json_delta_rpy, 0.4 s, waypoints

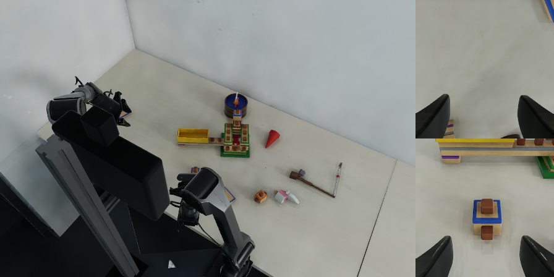R 181 -10 49, 75 43 -50, 49 -87 -1, 57. L 262 372 108, 41 -26 -87, 83 51 24, 56. Camera -346 -411 1176, 51 33 -79, 53 -85 -1

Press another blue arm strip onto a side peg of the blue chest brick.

{"right": {"position": {"x": -0.3, "y": 0.0, "z": 0.1}, "rotation": {"roll": 0.0, "pitch": 0.0, "yaw": -0.1}, "grip": 0.59}, "left": {"position": {"x": 16.3, "y": 66.6, "z": -5.7}, "rotation": {"roll": -8.0, "pitch": 6.3, "yaw": 27.4}, "grip": 0.58}}
